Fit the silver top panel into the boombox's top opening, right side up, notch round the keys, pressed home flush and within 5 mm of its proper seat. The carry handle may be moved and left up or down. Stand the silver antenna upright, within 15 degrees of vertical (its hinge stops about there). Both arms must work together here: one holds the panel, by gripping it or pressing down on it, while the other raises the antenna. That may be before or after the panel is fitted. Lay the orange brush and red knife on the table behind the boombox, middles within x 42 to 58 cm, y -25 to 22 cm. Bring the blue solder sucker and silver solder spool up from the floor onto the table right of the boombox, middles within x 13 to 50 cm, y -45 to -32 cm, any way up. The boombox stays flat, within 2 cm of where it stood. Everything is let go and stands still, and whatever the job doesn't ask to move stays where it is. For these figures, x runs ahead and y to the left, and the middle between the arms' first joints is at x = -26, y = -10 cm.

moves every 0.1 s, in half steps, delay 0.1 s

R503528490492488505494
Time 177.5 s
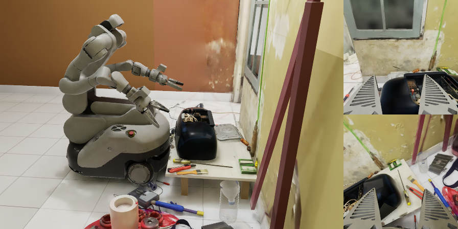C520 R492652646577564494462538415119e361615683 L523639772593535491490501400119e360605795

R504556481487474509494
R505572473483468512488e480512363
R507572473481468510492e477496356
R507570473481468510488
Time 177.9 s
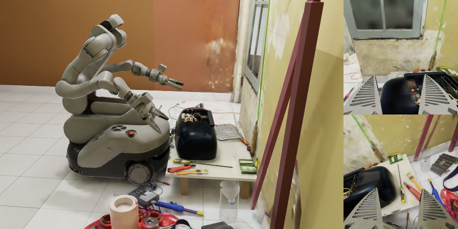C520 R493664641573568502477527406104e360617666 L523639772593535491490501400119e360605795

R503574474481468512493
R505572475483468512489
R507568473483468510493
R509568473481468510488e521474397
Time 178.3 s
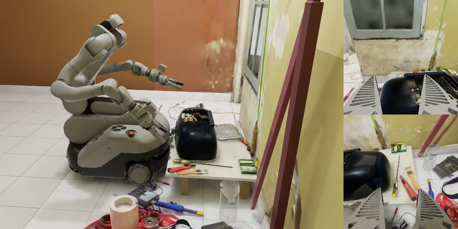C520 R493679636566575509497515401088e361614644 L523639772593535491490501400119e360605795

R509570473481466510492e530474402
R509568471481466510488
R509568469483468510493
R509566471483468510489
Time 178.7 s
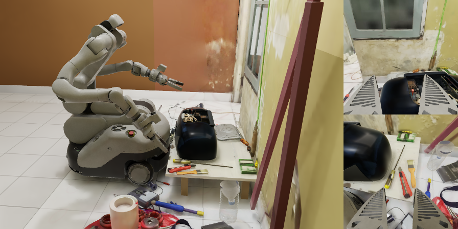C520 R494693631557581515519504402072e367609628 L523639772593535491490501400119e360605795

R511566469481468510493
R513564466481468510488
R516562464481468508493
R515534474488482503500
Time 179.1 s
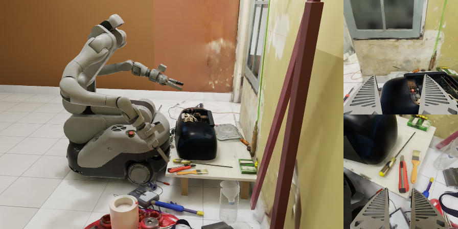C520 R494708626547587516541495409056e375606617 L523639772593535491490501400119e360605795

R514504484496494498500
R506498497
hold
hold
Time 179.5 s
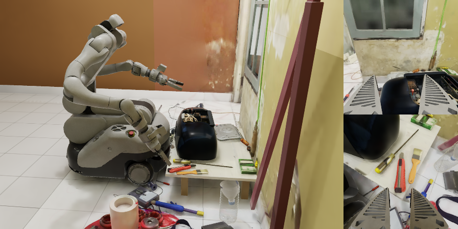C520 R496708624547587516543494410056e379606615 L523639772593535491490501400119e360605795

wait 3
R513524505
R525550507
R540546502
R544536501
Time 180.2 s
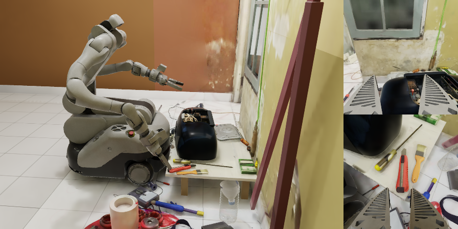C520 R498717626546587517544494410056e382609616 L523639772593535491490501400119e360605795

R534520500
R524506497
R512502499500500498460
R506504501500500500460
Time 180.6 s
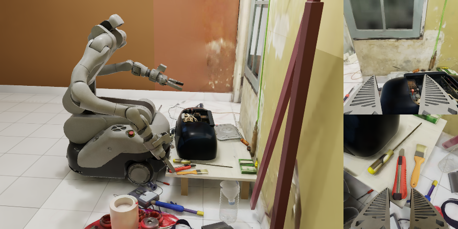C520 R502720626547587516543493410038e386612618 L523639772593535491490501400119e360605795

R504502502500500500463
R502500502500500500465
R500500502500502500465
R500500502500502500465
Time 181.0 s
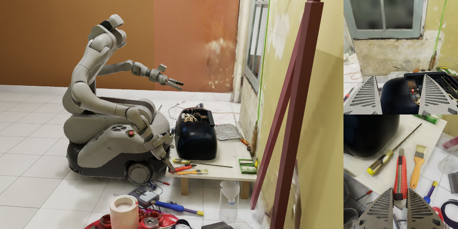C520 R503720626547587516543493410036e387612618 L523639772593535491490501400119e360605795

R502478500
R504458498
R517444492
R525442489
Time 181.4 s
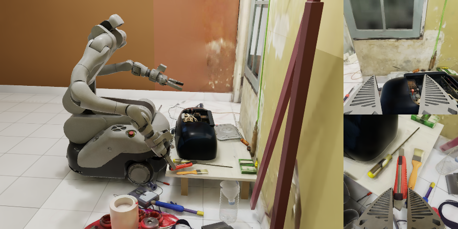C520 R504714625547587516543493410036e387611616 L523639772593535491490501400119e360605795

R521462492
R512484497
R502496502
R500496502
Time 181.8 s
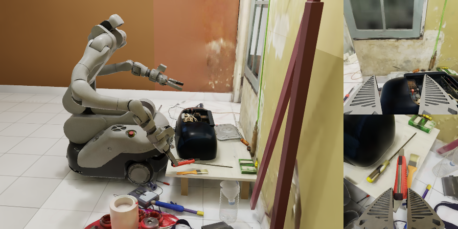C520 R507709624547587516543493410036e389610614 L523639772593535491490501400119e360605795

hold
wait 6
R540494494493486495490
R579486488485474490490
R612474474480470484490
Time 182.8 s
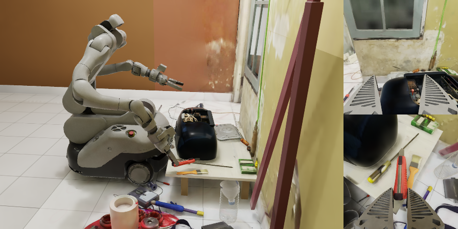C520 R511709624547587516551489414036e393609613 L523639772593535491490501400119e360605795

R620468473480470484490
R620468477480468482490
R625464483480468482490
R622470495482468482490
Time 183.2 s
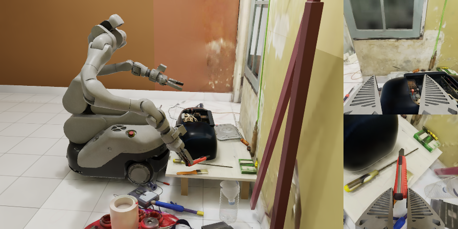C520 R531707621551585516567473430036e408609612 L523639772593535491490501400119e360605795

R623470503482470482490
R619476520482470484490
R618478528484468484490
R617480540484468484490
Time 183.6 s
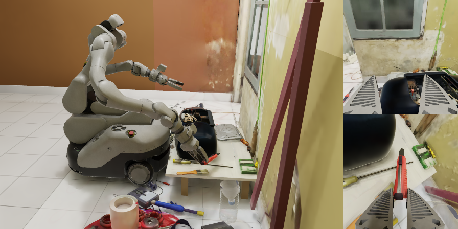C520 R552705623555582517576459451036e423611616 L523639772593535491490501400119e360605795

R617482546484468484490
R612486552484470486490
R608486553484472486490
R591494561489478487490
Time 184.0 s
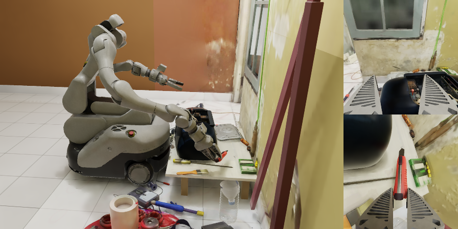C520 R572704630558579519580447472036e440612625 L523639772593535491490501400119e360605795

R576502568493482491490
R552518577497490494490
R541522582500494496490
R524528574
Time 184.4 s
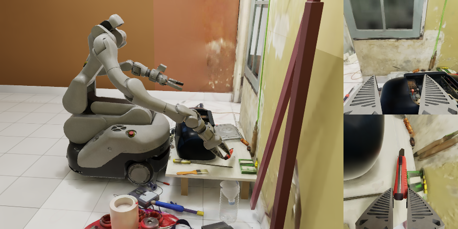C520 R583708643560577520580443480036e452612636 L523639772593535491490501400119e360605795

R518524560
R512524541
R507524529
R504514516
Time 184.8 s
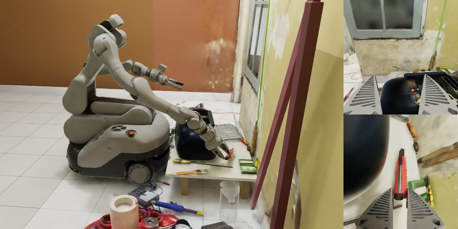C520 R585714650560577521580443480036e456612644 L523639772593535491490501400119e360605795

R503502512
R503498506
R503498506
R503498506
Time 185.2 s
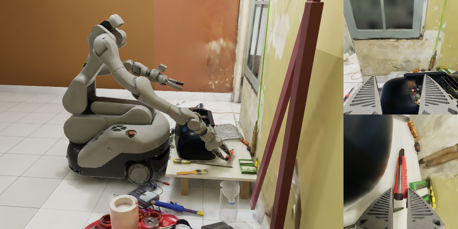C520 R585714651560577521580443479036e458612646 L523639772593535491490501400119e360605795

R501500506
R500500504
R500500504
R501500506
R501498506
R501498506
hold
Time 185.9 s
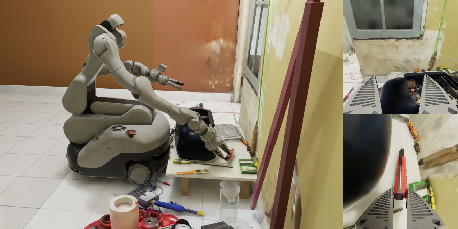C520 R586713652561576522579443480036e458612646 L523639772593535491490501400119e360605795

R498504500
R498504498
R498502500498500502517
R500500504498500500517
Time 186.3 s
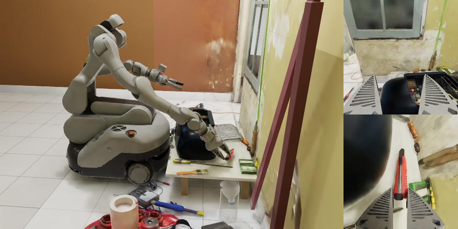C520 R585714651560577521580443480036e458612646 L523639772593535491490501400119e360605795

R500500504498498500516
R498502498
hold
hold
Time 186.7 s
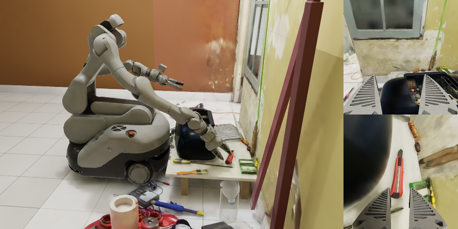C520 R585714651560577521580443480050e458612646 L523639772593535491490501400119e360605795

hold
hold
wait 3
R491470487500504500500
R483440472500506500500
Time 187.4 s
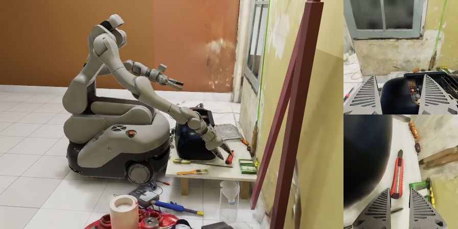C520 R585711652560577521580443481050e454613643 L523639772593535491490501400119e360605795

R464444442500520500500
R450464431500532500500
R439478434500538502500
R437480436500538502500
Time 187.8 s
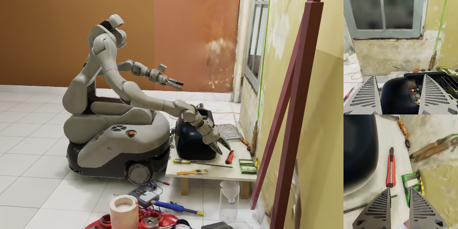C520 R579700641564577510575442467050e441616631 L523639772593535491490501400119e360605795

R436484442504536504500
R432490447506536503500
R427498455509536505500
R418506464513534507500
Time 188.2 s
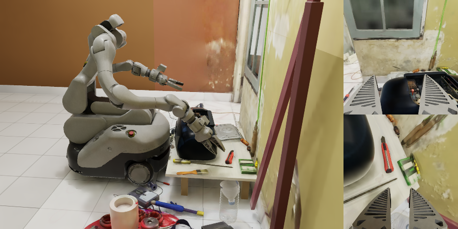C520 R567696631564577497565445448050e430619628 L523639772593535491490501400119e360605795

R412516471517530508500
R405524476519530508500
R402530482521530508500
R398534489525528509500
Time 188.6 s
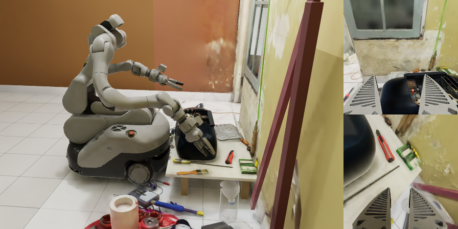C520 R551697625560580494553454428050e419622628 L523639772593535491490501400119e360605795

R396536491525528509496
R396534489523528508500
R397536493525528509500
R397534493525528509500
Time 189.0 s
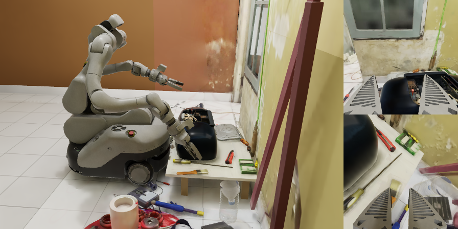C520 R534702622556583496539470413046e406625632 L523639772593535491490501400119e360605795

R399532493523528510500
R397534495523528510500
R399532493525528507500
R399530493525528507500
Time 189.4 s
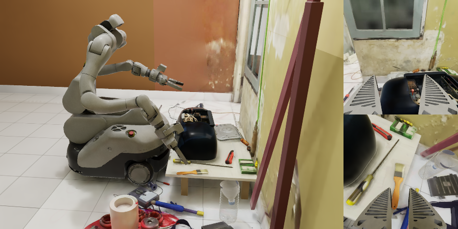C520 R516706620552585499522486403046e395626637 L523639772593535491490501400119e360605795

R434522499515518506500
R470514505507506505500
R492502503
R496500500
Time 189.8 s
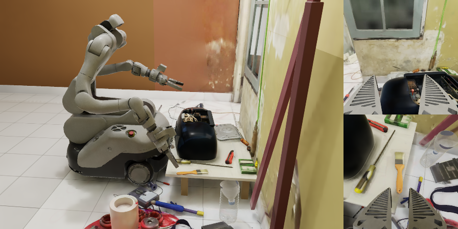C520 R508709620549587501515493401046e390627641 L523639772593535491490501400119e360605795

hold
hold
hold
hold
hold
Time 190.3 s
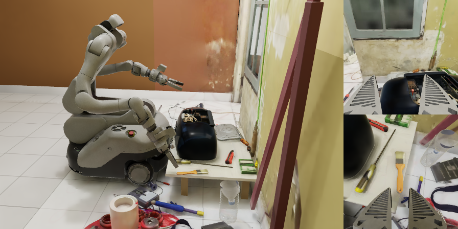C520 R508709620549587501515493401046e391627641 L523639772593535491490501400119e360605795

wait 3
R514524499
R528548499
R534554500
R534548498
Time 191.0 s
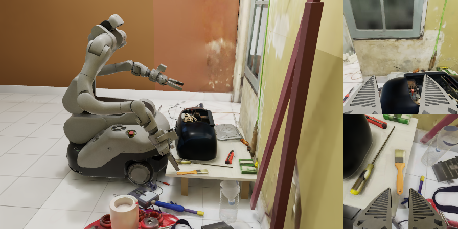C520 R511716620549587502515494401046e394627641 L523639772593535491490501400119e360605795

R522530500
R512516501
R506508499498500498460
R504508502498498498460
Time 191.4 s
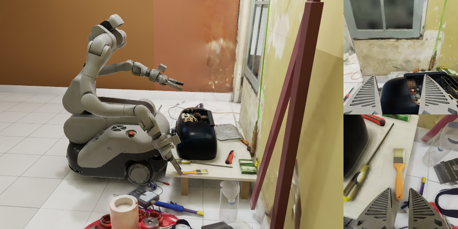C520 R514720619549587501514493401027e397628642 L523639772593535491490501400119e360605795

R502506504500498500474
R498506502500500500489
R496506502500500502489
R496506502500500502489
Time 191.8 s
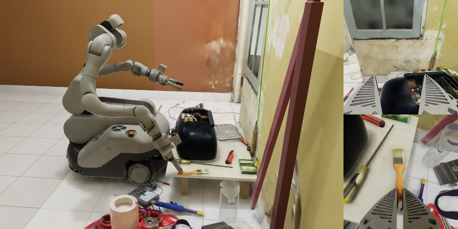C520 R515720619550587501514493401012e397628642 L523639772593535491490501400119e360605795

R494506503
R494506503
R494506503
R494506503
R494506503
R496506502
R496506502
R496506502
R496506502
R496504502500498500525
R496504502500498500525
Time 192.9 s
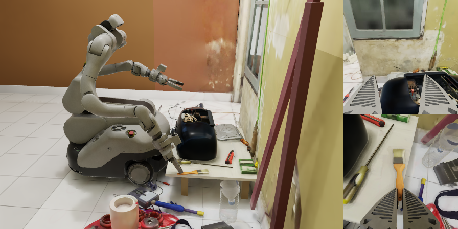C520 R515720619550587501514493401014e397628642 L523639772593535491490501400119e360605795

R494504503500500500521
R493508507500500502505
R496504504
hold
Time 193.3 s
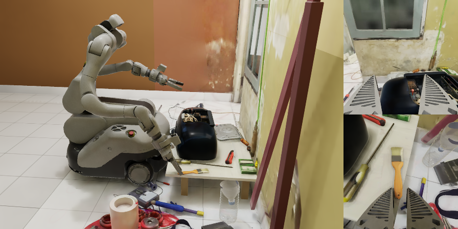C520 R514721620549587501515493401034e397628642 L523639772593535491490501400119e360605795

hold
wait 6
R509500505508494501500
R517502508516488502500
R516500502510492501500
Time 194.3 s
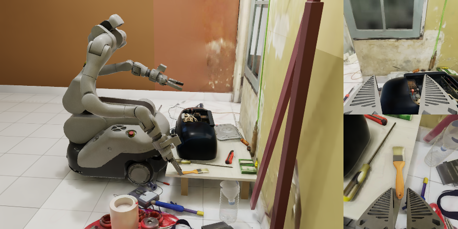C520 R515721621548587508519499402034e399628640 L523639772593535491490501400119e360605795

R510498497
R505500506502500500466
R502500504502500500466
R500500504502498500483
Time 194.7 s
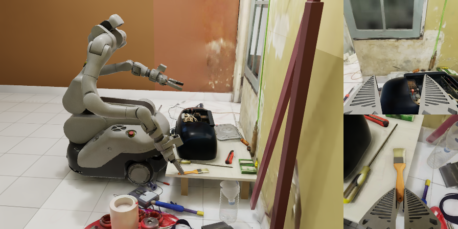C520 R517721620548587509519500402018e401627638 L523639772593535491490501400119e360605795

R501500506502498500483
R500500504502500498483
R501500506
R500500504
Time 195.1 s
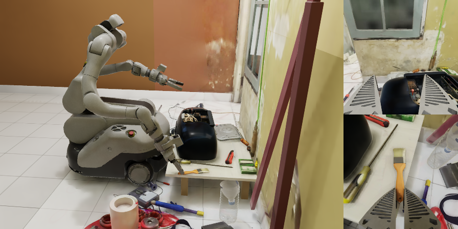C520 R516721620548587510520500402018e401627638 L523639772593535491490501400119e360605795

hold
R500500504
R500500504
hold
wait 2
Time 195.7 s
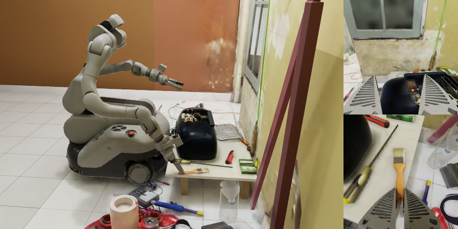C520 R517721621549587510520500402018e401627638 L523639772593535491490501400119e360605795

hold
R502478500
R504458500
R514442497
R522440496
R520458496
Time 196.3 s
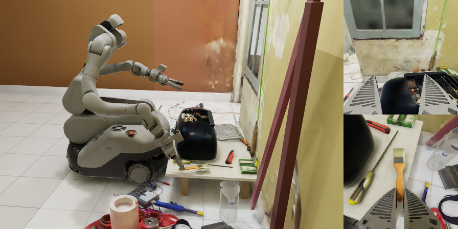C520 R518712621548587510520501402018e401626636 L523639772593535491490501400119e360605795

R512482497
R504496498
R502496498
hold
